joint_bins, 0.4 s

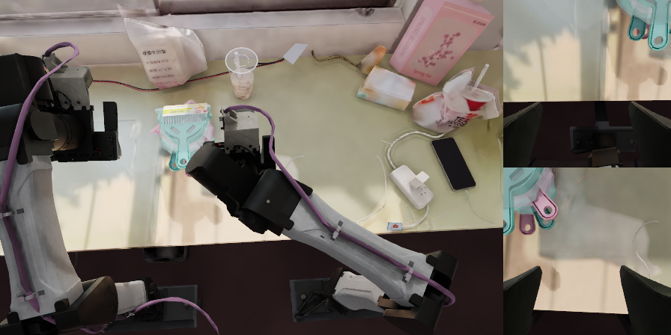R joints 56 80 81 -53 39 39, 262 -4 245, 79 4 -62, 6 -100 0, 79. L joints 10 86 111 -86 5 11, 281 275 305, 49 1 -87, -2 -100 -2, 87. Camera -6 -15 873, 38 -2 -92, -5 -100 0

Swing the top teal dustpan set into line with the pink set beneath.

148 147 121 160 156 134 229 128 128 128 128 128 128 255
